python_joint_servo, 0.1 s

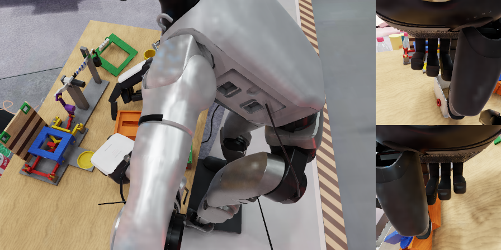R joints -22 -56 31 -8 -14 -6 -21, 164 -13 210, -18 78 -60, 98 22 0, 84, tips 9 62 195, -10 204 194, -14 79 131, -32 79 122, -51 87 115. L joints -20 84 -56 -39 33 35 39, 127 134 233, -24 -37 -90, -83 56 -1, 97, tips -45 -59 179, -69 -216 175, -50 -79 119, -66 -78 108, -83 -83 96. Camera -54 359 879, 8 -48 -87, -99 -17 0
right.servo_j([-0.385, -0.973, 0.533, -0.146, -0.246, -0.106, -0.371])
right.gripper.move(0.084)
right.move_thumb(0.009, 0.062, 0.195)
right.move_index(-0.010, 0.204, 0.194)
right.move_middle(-0.014, 0.079, 0.131)
right.move_ring(-0.032, 0.079, 0.122)
right.move_little(-0.051, 0.087, 0.115)
left.servo_j([-0.346, 1.469, -0.971, -0.676, 0.567, 0.615, 0.679])
left.gripper.move(0.097)
left.move_thumb(-0.045, -0.059, 0.179)
left.move_index(-0.069, -0.216, 0.175)
left.move_middle(-0.050, -0.079, 0.119)
left.move_ring(-0.066, -0.078, 0.108)
left.move_little(-0.083, -0.083, 0.096)

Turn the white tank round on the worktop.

right.gripper.move(0.037)
right.move_thumb(0.010, 0.061, 0.195)
right.move_index(-0.010, 0.203, 0.194)
left.servo_j([-0.435, 1.599, -0.955, -0.577, 0.580, 0.339, 0.664])
left.gripper.move(0.104)
left.move_thumb(-0.045, -0.060, 0.180)
